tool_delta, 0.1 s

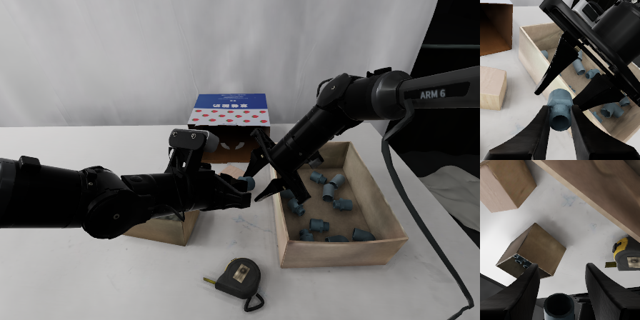R 27 349 346, -60 80 -2, 48 34 -81, 43. L -11 313 313, 64 49 59, 76 -31 -58, 19. Camera 482, -1 63 77, 100 1 0

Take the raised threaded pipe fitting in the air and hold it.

R498502501499501494501 L522509434498498492481
